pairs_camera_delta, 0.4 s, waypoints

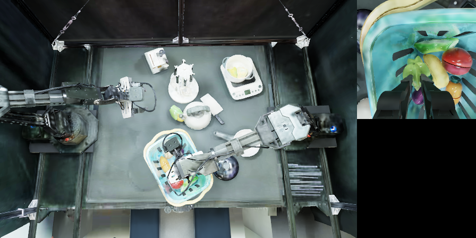R 44 192 898, 13 18 98, -85 52 2, 11. L -135 -80 935, 66 -1 75, -8 -100 6, 64. Camera 1004, 1 -26 -97

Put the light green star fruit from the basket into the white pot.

R: position x=-3 y=-5 z=-20 rotation rx=-0.9 ry=-1.5 rz=+0.1 grip=-11 | L: rotation rx=+0.1 ry=+0.1 rz=+0.0
